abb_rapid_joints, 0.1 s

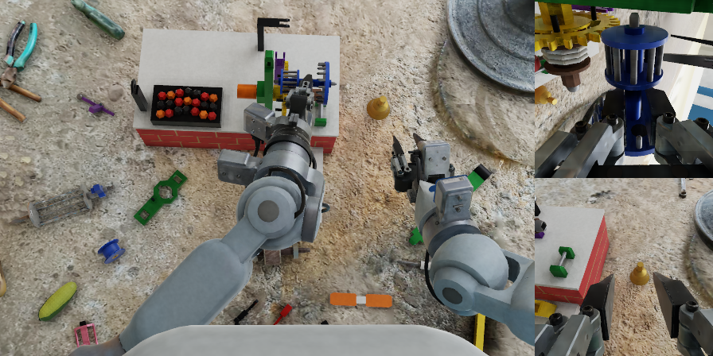R joints -47 25 -40 118 64 4 46, 426 -221 245, 81 9 -58, 12 -99 1, 33. L joints 60 -83 13 -105 -95 -34 -40, 507 -57 299, 84 -21 -50, 51 -2 86, 13. Camera 104 12 1201, 26 0 -97, -1 -100 0
T_ROB_R: MoveAbsJ [-47.4,24.9,-40.1,118.2,63.5,4.0,46.0], vmax, fine, tool0;
T_ROB_R: g_MoveTo 33.3;
T_ROB_L: MoveAbsJ [60.1,-82.6,12.7,-104.7,-94.6,-34.3,-39.9], vmax, fine, tool0;
T_ROB_L: g_MoveTo 12.6;

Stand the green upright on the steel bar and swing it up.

T_ROB_R: g_MoveTo 34.2;
T_ROB_L: MoveAbsJ [58.9,-83.1,12.3,-103.6,-95.2,-33.7,-39.9], vmax, fine, tool0;
T_ROB_L: g_MoveTo 0.0;
